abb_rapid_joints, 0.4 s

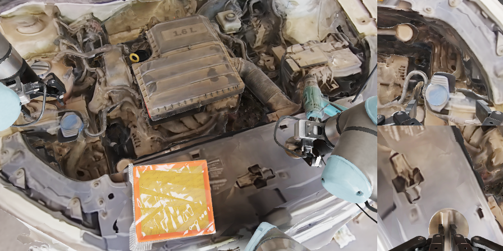R joints 55 -108 146 -137 -77 63, 372 -408 100, 27 9 -96, 96 -13 25, 10. L joints 62 -92 119 -120 -90 -52, 460 290 164, 6 -3 -100, -40 91 -5, 86. Camera 45 -94 761, 52 -1 -86, 0 -100 0
T_ROB_R: MoveAbsJ [55.2,-108.3,145.9,-137.1,-76.9,62.9], vmax, fine, tool0;
T_ROB_R: g_MoveTo 10.4;
T_ROB_L: MoveAbsJ [61.8,-92.1,118.8,-120.2,-89.9,-51.9], vmax, fine, tool0;
T_ROB_L: g_MoveTo 85.7;

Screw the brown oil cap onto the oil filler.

T_ROB_R: MoveAbsJ [80.0,-97.7,128.6,-135.9,-81.9,57.1], vmax, fine, tool0;
T_ROB_R: g_MoveTo 0.1;
T_ROB_L: g_MoveTo 86.1;
